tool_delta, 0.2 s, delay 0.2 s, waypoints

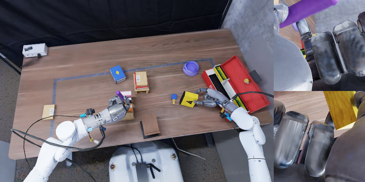R 330 960 418, -68 73 6, -25 -16 -95, 28, tips -52 -147 238, -49 -185 239, -25 -147 137, -3 -149 134, 15 -155 126. L -74 809 355, 8 25 96, 93 -38 2, 13, tips -66 156 224, -70 181 226, -35 153 129, -16 156 127, 5 164 120. Camera 1038, 0 90 44, 100 0 0

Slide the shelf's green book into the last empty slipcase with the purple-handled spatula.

R501500504492530479472t500500500i500501500 L500500500500500500487t499499501i500499500
